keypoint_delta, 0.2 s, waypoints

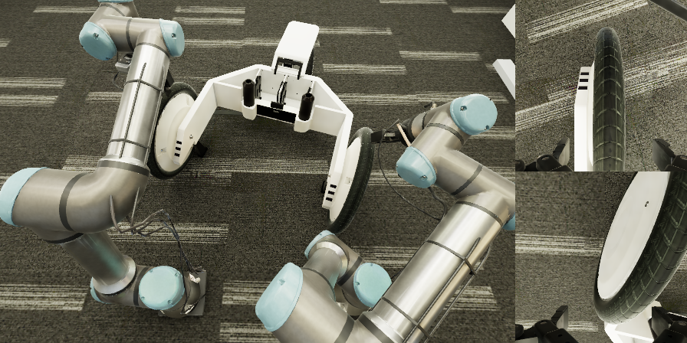R 396 646 485, -4 89 46, -100 -2 -4, 88. L -337 647 690, 3 100 -1, -95 3 32, 88. Camera 1076, 1 86 50, 100 -1 0

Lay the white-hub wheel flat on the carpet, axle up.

L501537502499499500499499500
